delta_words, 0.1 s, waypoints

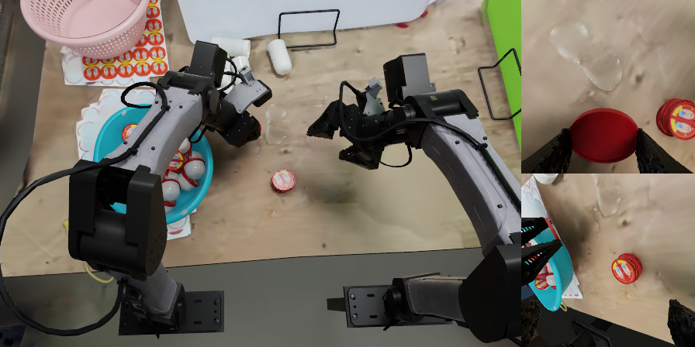R 127 661 292, -62 77 15, 73 63 -27, 93. L -31 722 353, 47 87 15, 62 -20 -76, 48. Camera 815, -1 94 33, 100 1 0

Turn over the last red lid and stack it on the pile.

R left 21 up 27 tipaway 4 ccw 3 tipleft 15 open 1 L right 9 up 44 near 6 tipaway 10 cw 5 tipright 15 close 11
